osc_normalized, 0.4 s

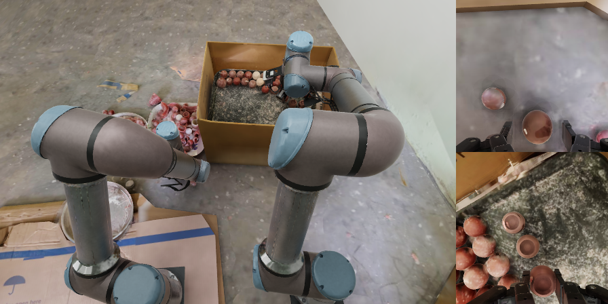R 679 -251 279, 18 -2 -98, -76 63 -15, 31. L 492 207 43, 0 0 -100, 26 97 0, 62. Camera -80 14 1112, 52 -2 -85, -6 -100 -2

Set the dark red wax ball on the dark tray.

[0.016, 0.000, -0.089, 0.000, 0.000, 0.000, 1.00, 0.000, 0.000, -0.056, 0.000, 0.000, 0.000, -0.31]
